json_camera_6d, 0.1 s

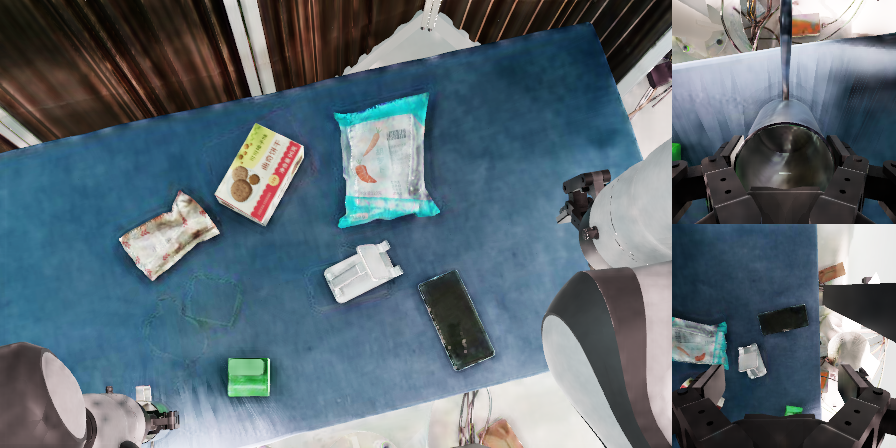R 249 38 740, -1 23 97, 17 96 -23, 85. L -299 309 1121, 0 23 97, -100 9 -2, 62. Camera 1245, 0 -24 -97
{"right": {"position": [0.249, 0.038, 0.740], "rotation": [0.985, -0.166, 0.047, 0.172, 0.959, -0.225], "gripper": 0.085}, "left": {"position": [-0.299, 0.309, 1.121], "rotation": [0.096, 0.968, -0.231, -0.995, 0.095, -0.018], "gripper": 0.062}}

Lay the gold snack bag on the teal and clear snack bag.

{"right": {"position": [0.249, 0.038, 0.740], "rotation": [0.985, -0.166, 0.047, 0.172, 0.959, -0.225], "gripper": 0.085}, "left": {"position": [-0.300, 0.310, 1.117], "rotation": [0.089, 0.968, -0.233, -0.996, 0.087, -0.017], "gripper": 0.022}}
